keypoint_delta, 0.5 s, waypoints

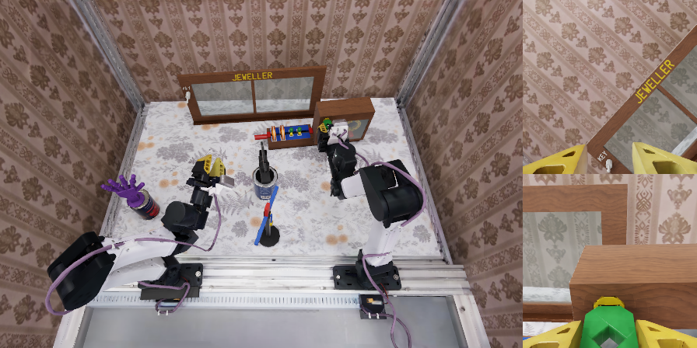R 199 771 637, -9 -2 100, 100 0 9, 28. L -163 668 440, 26 -31 92, 69 72 4, 24. Camera 947, -3 86 50, 100 4 0

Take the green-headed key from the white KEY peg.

R501501500529488503469508498 L500500500503504500497497500
